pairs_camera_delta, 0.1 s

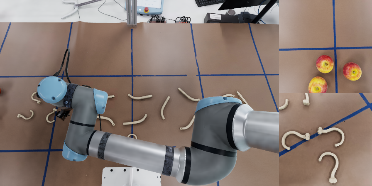R -312 64 726, -20 25 95, 47 -82 32, 88. L -869 -92 578, -2 31 95, 100 1 2, 88. Camera 798, 2 -36 -93

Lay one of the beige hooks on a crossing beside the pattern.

R: position x=+0 y=+0 z=+6 rotation rx=-0.5 ry=+0.4 rz=-0.2 grip=-40
